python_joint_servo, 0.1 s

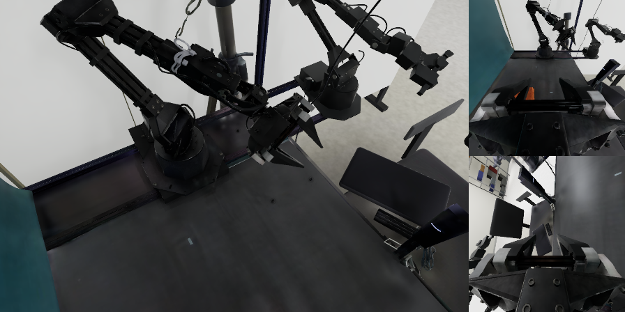R joints 40 -40 60 -4 15 55, -195 -239 203, -51 64 -57, 77 6 -63, 48. L joints -1 -55 69 -2 -15 1, -5 182 274, -2 -98 -21, -100 1 2, 66. Camera 123 11 689, -30 -52 -80, -86 51 0
right.servo_j([0.700, -0.703, 1.055, -0.061, 0.255, 0.961])
right.gripper.move(0.048)
left.servo_j([-0.015, -0.957, 1.197, -0.030, -0.269, 0.010])
left.gripper.move(0.066)

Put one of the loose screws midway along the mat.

right.servo_j([0.941, -0.610, 0.969, -0.051, 0.450, 1.131])
right.gripper.move(0.040)
